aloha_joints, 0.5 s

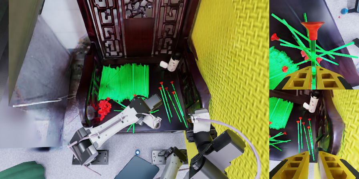R joints -43 43 77 -80 -27 -43, 163 -280 326, 77 -9 -64, 9 -97 24, 14. L joints -55 108 93 -73 -2 67, 219 -64 123, 7 -1 -100, -85 52 -6, 4. Camera 75 -45 906, 36 1 -93, -1 -100 -2
[-0.957, 1.888, 1.628, -1.267, -0.040, 1.164, 0.04, -0.755, 0.749, 1.344, -1.391, -0.470, -0.756, 0.15]

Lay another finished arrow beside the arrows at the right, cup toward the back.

[-0.914, 2.013, 1.768, -1.238, -0.010, 0.760, 0.00, -0.755, 0.749, 1.344, -1.391, -0.470, -0.756, 0.14]
